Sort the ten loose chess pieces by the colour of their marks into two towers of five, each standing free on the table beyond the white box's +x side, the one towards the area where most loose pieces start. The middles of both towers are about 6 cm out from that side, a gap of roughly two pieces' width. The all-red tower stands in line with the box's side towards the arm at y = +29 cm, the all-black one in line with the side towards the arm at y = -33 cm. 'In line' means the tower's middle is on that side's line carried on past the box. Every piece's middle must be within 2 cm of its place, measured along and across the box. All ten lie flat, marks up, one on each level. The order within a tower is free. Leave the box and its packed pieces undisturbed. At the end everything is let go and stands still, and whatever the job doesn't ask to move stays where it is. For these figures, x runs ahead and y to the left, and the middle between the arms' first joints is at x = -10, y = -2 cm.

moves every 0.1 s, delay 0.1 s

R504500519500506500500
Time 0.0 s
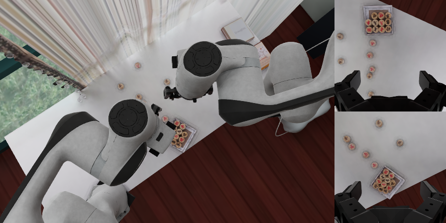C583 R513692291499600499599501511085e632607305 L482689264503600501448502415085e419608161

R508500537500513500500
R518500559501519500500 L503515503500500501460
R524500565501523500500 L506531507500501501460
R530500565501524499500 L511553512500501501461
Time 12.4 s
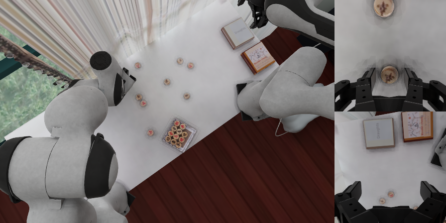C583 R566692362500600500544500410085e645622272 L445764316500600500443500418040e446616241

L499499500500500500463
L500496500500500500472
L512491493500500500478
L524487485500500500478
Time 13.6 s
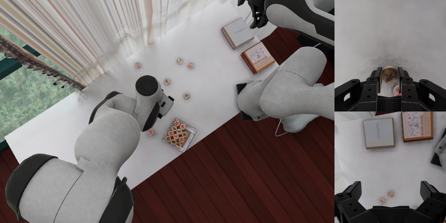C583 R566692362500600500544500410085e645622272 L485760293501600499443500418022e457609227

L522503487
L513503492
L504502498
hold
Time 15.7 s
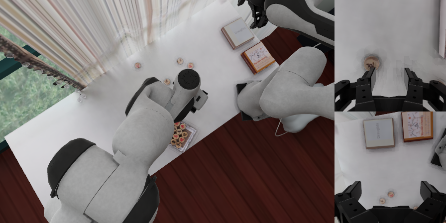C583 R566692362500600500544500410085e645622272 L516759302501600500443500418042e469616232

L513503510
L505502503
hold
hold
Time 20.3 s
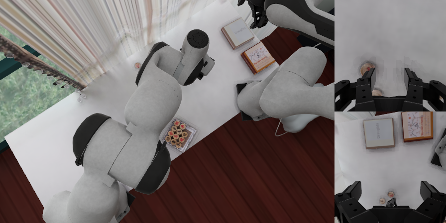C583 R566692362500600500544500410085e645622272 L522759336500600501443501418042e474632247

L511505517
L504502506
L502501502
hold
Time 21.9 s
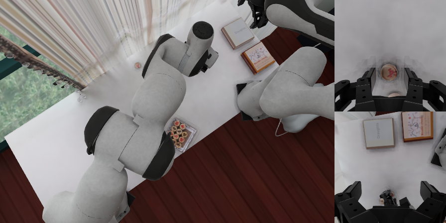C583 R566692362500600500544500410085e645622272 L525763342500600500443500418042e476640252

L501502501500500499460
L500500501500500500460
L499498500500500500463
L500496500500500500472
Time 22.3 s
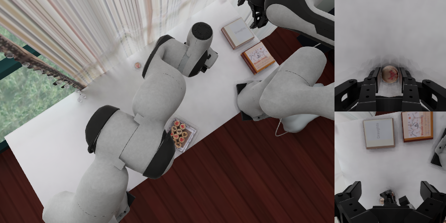C583 R566692362500600500544500410085e645622272 L526764342500600500443500418025e476641253

L492491486500501500478
L484485473500501500478
L472483453501500500478
L466485444
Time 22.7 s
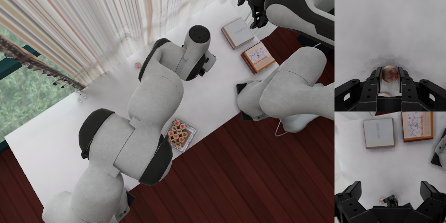C583 R566692362500600500544500410085e645622272 L522760335500600499443499418023e474634249

L463491438
L464492441
L465494442
L465494441
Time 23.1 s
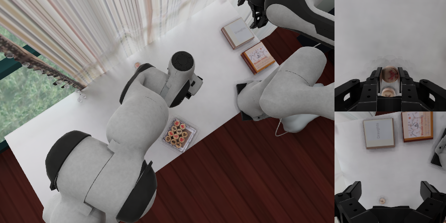C583 R566692362500600500544500410085e645622272 L508757311500600499443500418023e466617235

L465496440
L465496441
L465498442
L465499442
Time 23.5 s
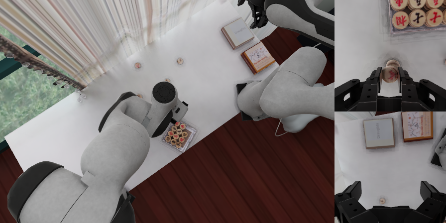C583 R566692362500600500544500410085e645622272 L494755286500600499443500418023e457607221

L470501450
L474502457
L484502473
L490501482
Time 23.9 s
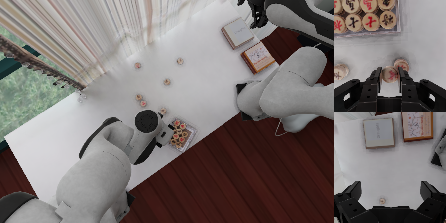C583 R566692362500600500544500410085e645622272 L482756266500600500443500418023e449602210

L497499494
L498499497
hold
hold
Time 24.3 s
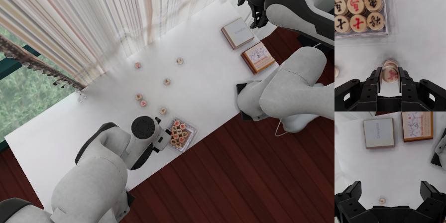C583 R566692362500600500544500410085e645622272 L481756263500600500443500418023e448601208

hold
L500504499
L500509499
L500510499
L501507500
L501502501500500500520
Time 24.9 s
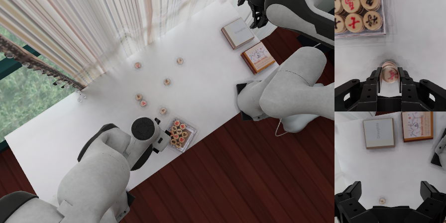C583 R566692362500600500544500410085e645622272 L480759263500600500443500418023e450602210

L501501500499500500520
L500494500499500500520
L501486500500500500511
L496485516
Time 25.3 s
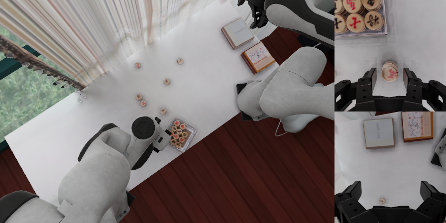C583 R566692362500600500544500410085e645622272 L481758263500600500443500418041e450602211

L490490530
L484502553
L484508563
L487514558
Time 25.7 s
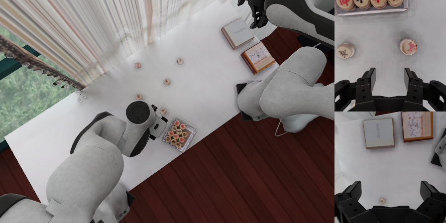C583 R566692362500600500544500410085e645622272 L476754279500600501444501417042e448603213

L489516547
L495512527
L497509517
L500504505
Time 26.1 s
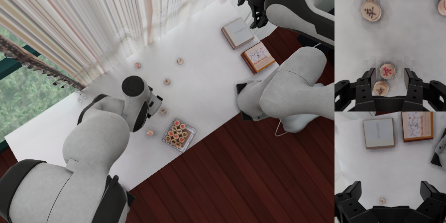C583 R566692362500600500544500410085e645622272 L471760296500600501443500418042e453608227

L501502501
hold
hold
hold
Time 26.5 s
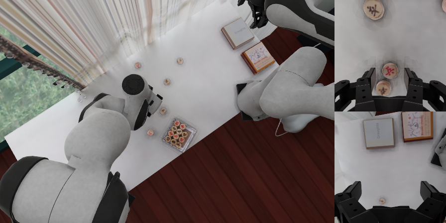C583 R566692362500600500544500410085e645622272 L472760297500600500443500418042e454609228

hold
hold
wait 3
L500505500
L499510500
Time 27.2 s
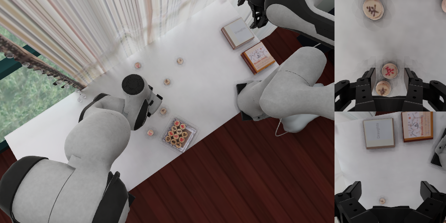C583 R566692362500600500544500410085e645622272 L472760296500600500443500418042e454609228

L500511501
L500508501
L501503501500500500460
L500501500500500500460
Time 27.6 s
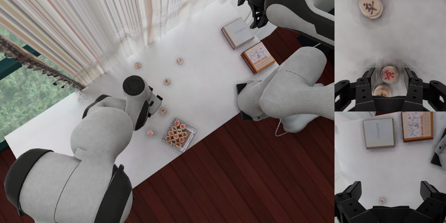C583 R566692362500600500544500410085e645622272 L471764297500600500443500418040e455611231

L500498501500500500462
L500495500500500500472
L502486492500500500478
L503478483500500500478
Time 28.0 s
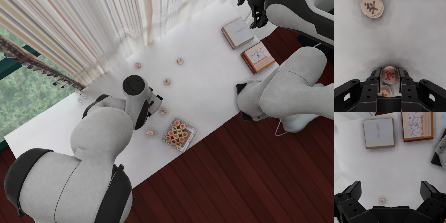C583 R566692362500600500544500410085e645622272 L472763297500600500443500418022e454610229

L507475466500500500478
L510477455
L512485449
L512489450
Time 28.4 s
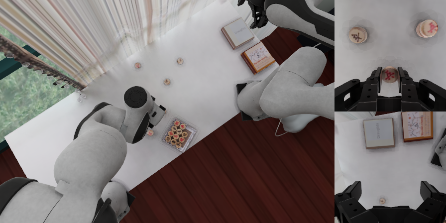C583 R566692362500600500544500410085e645622272 L476755282501600499443500418022e450604217

L509496457
L509499463
L506502476
L504502485
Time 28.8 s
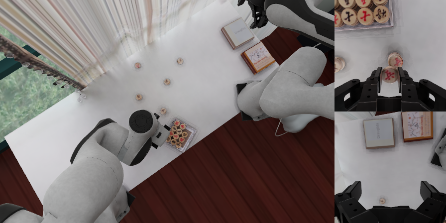C583 R566692362500600500544500410085e645622272 L480753266500600499443500418022e446601206

L501501495
L500499498
hold
hold
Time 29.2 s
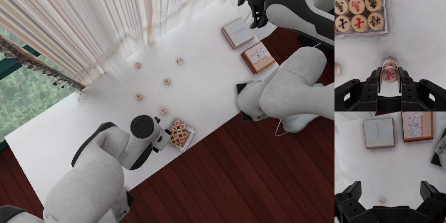C583 R566692362500600500544500410085e645622272 L480754263500600500443500418022e446601205

hold
hold
hold
hold
hold
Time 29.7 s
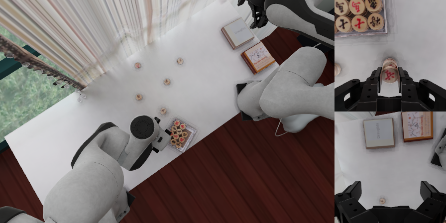C583 R566692362500600500544500410085e645622272 L480754263500600500443500418022e446601205

L501505500
L501509499
L501510500
L501507501
L501503502500500500520
L501502501500500500520
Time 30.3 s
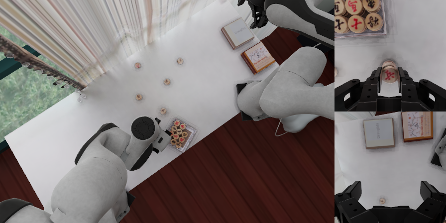C583 R566692362500600500544500410085e645622272 L480756263500600500443500418022e448601207

L500495501500500500520
L501486501500500500511
L495485514
L489491527
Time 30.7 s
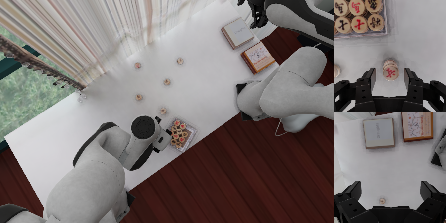C583 R566692362500600500544500410085e645622272 L481753264500600500443500418042e446601206

L482502547
L482507556
L482511560
L482514557
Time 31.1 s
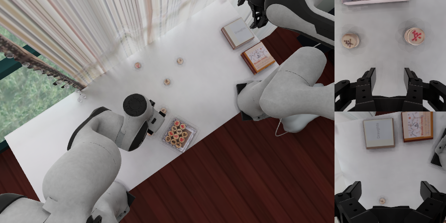C583 R566692362500600500544500410085e645622272 L473753283500600500443500418042e448603214

L485516547
L488516540
L494513525
L497510515
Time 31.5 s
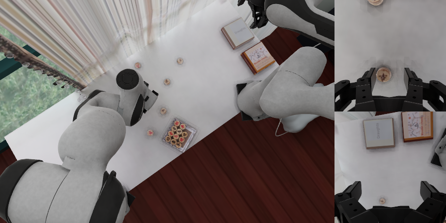C583 R566692362500600500544500410085e645622272 L467758301500600500443500418042e452609228

L500505505
L500502502
hold
hold
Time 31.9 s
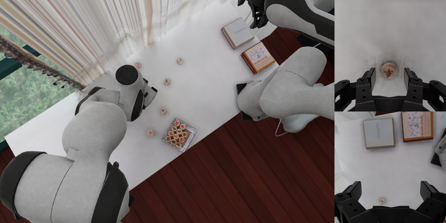C583 R566692362500600500544500410085e645622272 L466760304500600500443500418042e453610231

hold
L500506500
L500511501
L500512502
L501509502
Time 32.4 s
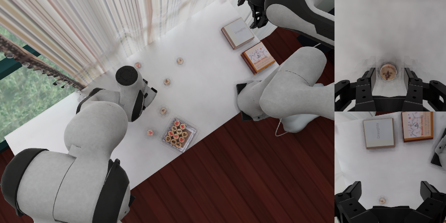C583 R566692362500600500544500410085e645622272 L466763303500600499443499418042e454611232

L501504501501500499460
L500502501500500499460
L500499500500500500463
L500496501500500500472
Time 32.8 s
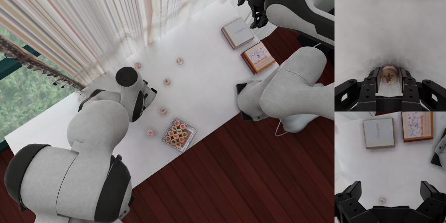C583 R566692362500600500544500410085e645622272 L466764304501600500443500418025e454612234

L511487494500500500478
L521478487500500500478
L541477475500500501478
L551482468
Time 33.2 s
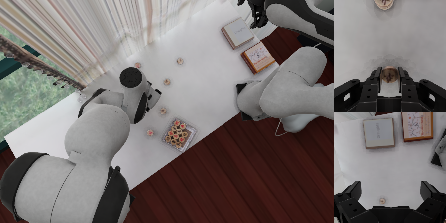C583 R566692362500600500544500410085e645622272 L473758300501600500443501418022e454610229

L549494470
L541499476
L523503487
L514504492
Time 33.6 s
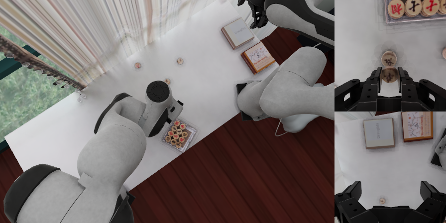C583 R566692362500600500544500410085e645622272 L492755289500600500443500418022e457607222

L505503498
L501502500
hold
hold
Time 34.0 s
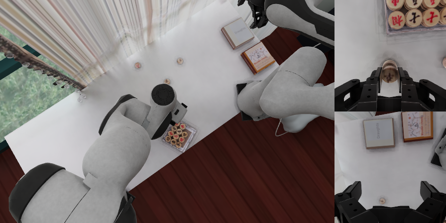C583 R566692362500600500544500410085e645622272 L495756288500600500443500418022e459607222

L500505500
L500510500
L500510500
L501506501
L501501501500500499520
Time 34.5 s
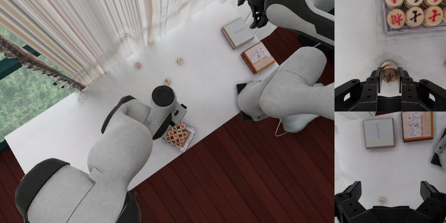C583 R566692362500600500544500410085e645622272 L494759287500600500443500418022e460608224

L500501500500500500520
L500494500500500500520
L501486500500500500511
L505485515
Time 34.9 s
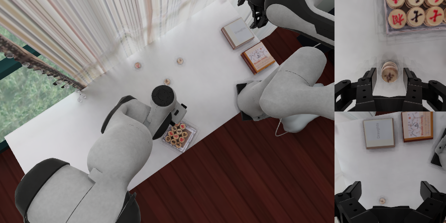C583 R566692362500600500544500410085e645622272 L495758288500600500443500418041e460609224

L509490530
L516499552
L520503561
L522504566
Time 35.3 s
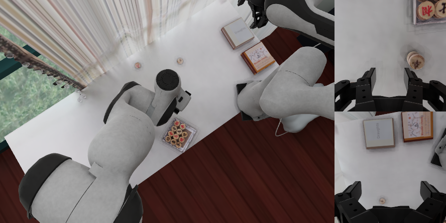C583 R566692362500600500544500410085e645622272 L499754303500600501443501418042e462611228

L522505564
L522507562
L522509562
L519510554
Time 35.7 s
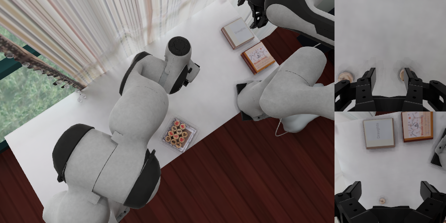C583 R566692362500600500544500410085e645622272 L507756329500600501443501418042e469624242

L517511547
L511508529
L508505518
L503502506
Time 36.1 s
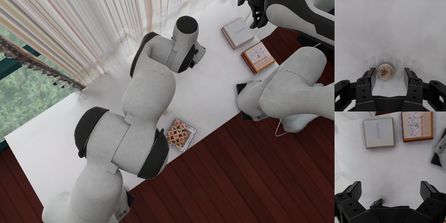C583 R566692362500600500544500410085e645622272 L513760346500600500443500418042e473637252

L502500502
hold
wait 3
L499505501
L499509502
